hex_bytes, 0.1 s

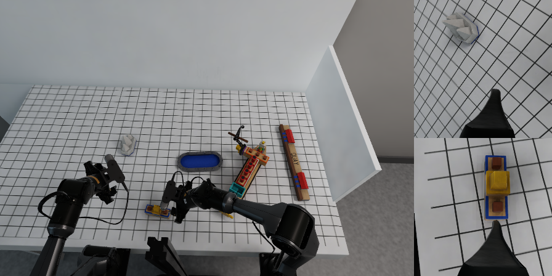R -103 884 286, -51 85 12, 23 0 97, 55. L -322 787 341, 1 85 53, 51 45 -73, 62. Camera 988, 1 84 54, 100 -2 0

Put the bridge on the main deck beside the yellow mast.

7F87E582C8027F17FD72580080080080080080060D
